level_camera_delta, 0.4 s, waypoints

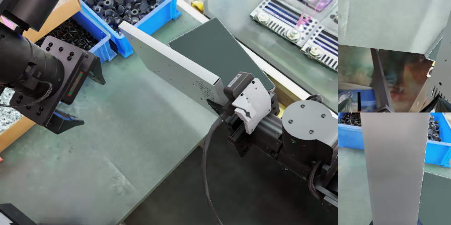R 52 520 235, -67 31 67, 67 -12 73, 16. L -147 428 200, 28 95 10, 47 -23 85, 63. Camera 697, -5 92 38, 100 6 0

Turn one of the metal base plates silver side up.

R454509476513473498484 L518506516500500500501
